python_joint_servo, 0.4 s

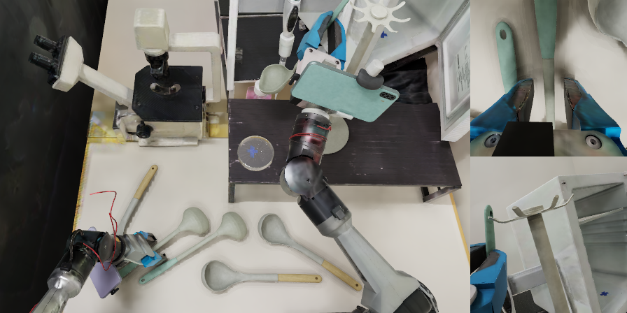R joints 36 88 -92 81 -54 60, 514 -207 529, 93 -33 17, -28 -92 -27, 7. L joints -10 71 -34 -8 49 8, 216 172 17, 14 -21 -97, 84 54 1, 40. Camera -2 3 1046, 43 -5 -90, -4 -100 3
right.servo_j([0.635, 1.533, -1.609, 1.418, -0.940, 1.055])
right.gripper.move(0.007)
left.servo_j([-0.170, 1.241, -0.602, -0.137, 0.853, 0.135])
left.gripper.move(0.040)

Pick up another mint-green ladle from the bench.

right.servo_j([0.622, 1.513, -1.569, 1.407, -0.928, 1.079])
right.gripper.move(0.000)
left.servo_j([-0.179, 1.264, -0.586, -0.151, 0.811, 0.131])
